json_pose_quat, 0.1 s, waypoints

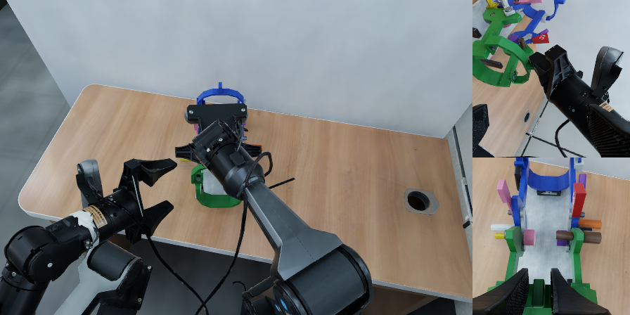R 250 0 185, 52 12 -84, 22 -98 0, 21. L 112 62 259, 79 -50 -35, 37 -6 93, 90. Camera -178 -117 807, 56 11 -82, 20 -98 1
{"right": {"position": [0.250, 0.000, 0.185], "rotation": [0.032, -0.954, -0.107, -0.278], "gripper": 0.021}, "left": {"position": [0.112, 0.062, 0.259], "rotation": [0.518, 0.689, 0.448, 0.238], "gripper": 0.090}}

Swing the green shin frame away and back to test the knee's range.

{"right": {"position": [0.248, 0.000, 0.189], "rotation": [0.029, -0.954, -0.103, -0.280], "gripper": 0.022}, "left": {"position": [0.112, 0.063, 0.258], "gripper": 0.091}}
